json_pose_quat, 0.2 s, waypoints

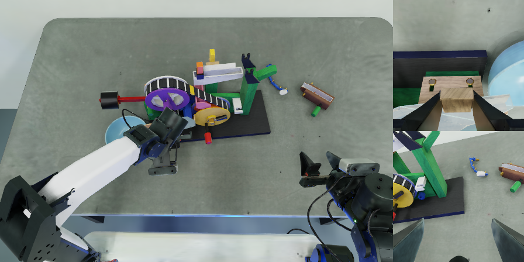R 241 -267 201, 86 24 -44, 12 -95 -28, 69. L 339 122 90, 49 6 -87, -11 99 0, 30. Camera -2 7 851, 43 2 -90, 2 -100 -1
{"right": {"position": [0.241, -0.267, 0.201], "rotation": [0.154, -0.849, 0.020, -0.506], "gripper": 0.069}, "left": {"position": [0.339, 0.122, 0.090], "rotation": [0.255, -0.055, 0.965, 0.017], "gripper": 0.030}}

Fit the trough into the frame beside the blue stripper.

{"right": {"gripper": 0.070}, "left": {"position": [0.343, 0.122, 0.090], "rotation": [0.254, -0.055, 0.965, 0.016], "gripper": 0.000}}
